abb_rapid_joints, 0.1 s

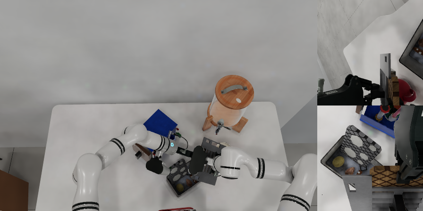R joints 57 72 -133 -114 65 86 11, 333 -187 187, 26 -6 -96, 89 -38 27, 14. L joints -82 -93 159 48 26 49 17, 357 -121 208, -11 -73 -67, 44 57 -69, 10. Camera 55 46 1328, 44 -2 -90, -7 -100 -1
T_ROB_R: MoveAbsJ [57.0,71.9,-133.4,-113.8,65.4,86.5,11.3], vmax, fine, tool0;
T_ROB_R: g_MoveTo 13.9;
T_ROB_L: MoveAbsJ [-81.9,-93.3,159.2,48.2,25.6,49.0,16.7], vmax, fine, tool0;
T_ROB_L: g_MoveTo 10.0;

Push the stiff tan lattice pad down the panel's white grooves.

T_ROB_R: g_MoveTo 0.0;
T_ROB_L: MoveAbsJ [-82.0,-94.1,159.2,47.6,25.7,48.6,16.9], vmax, fine, tool0;
T_ROB_L: g_MoveTo 0.0;
